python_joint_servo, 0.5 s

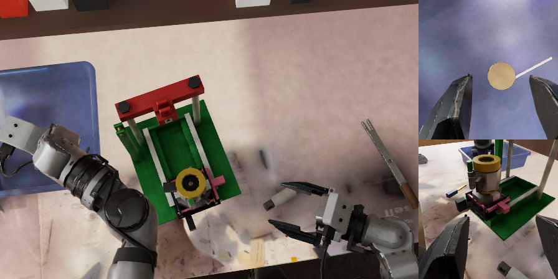R joints 9 -42 -23 -41 43 30 58, 204 -106 129, 41 89 -21, 91 -42 0, 58. L joints -94 9 95 30 56 61 28, 362 314 20, 22 42 -88, 89 -45 2, 50. Camera 107 22 899, 27 -3 -96, -9 -100 0
right.servo_j([0.159, -0.727, -0.406, -0.715, 0.750, 0.532, 1.014])
right.gripper.move(0.058)
left.servo_j([-1.640, 0.161, 1.658, 0.516, 0.970, 1.070, 0.489])
left.gripper.move(0.050)

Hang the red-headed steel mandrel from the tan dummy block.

right.gripper.move(0.060)
left.servo_j([-1.642, 0.168, 1.635, 0.535, 0.975, 1.047, 0.491])
